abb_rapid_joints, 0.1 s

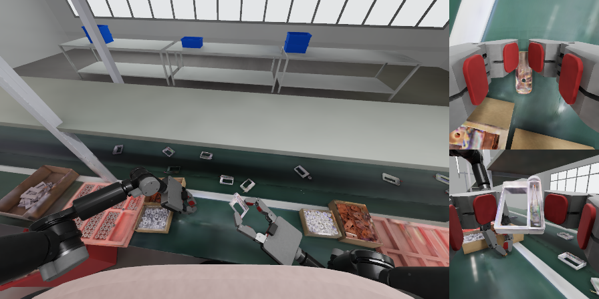R joints -85 95 -160 -15 -162 -106 6, 349 -68 236, 60 78 16, 79 -61 -2, 32. L joints -115 -87 143 -63 -35 59 37, 437 172 13, 9 -36 -93, -98 -20 -2, 16. Torso joints 205. Base. Camera 80 2 881, 69 -1 -73, 0 -100 1
T_ROB_R: MoveAbsJ [-84.5,95.3,-159.6,-15.1,-161.8,-106.2,5.6], vmax, fine, tool0;
T_ROB_R: g_MoveTo 32.5;
T_ROB_L: MoveAbsJ [-114.9,-87.0,143.3,-62.8,-35.2,58.9,37.0], vmax, fine, tool0;
T_ROB_L: g_MoveTo 16.2;
Set_torso [205.4];
Set_base [0.0,0.0,0.0];

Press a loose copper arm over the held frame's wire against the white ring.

T_ROB_R: MoveAbsJ [-83.4,97.2,-157.6,-19.6,-163.4,-108.0,6.1], vmax, fine, tool0;
T_ROB_R: g_MoveTo 23.7;
T_ROB_L: MoveAbsJ [-114.6,-87.9,143.7,-62.8,-33.3,58.8,33.8], vmax, fine, tool0;
Set_base [-0.1,0.0,0.0];
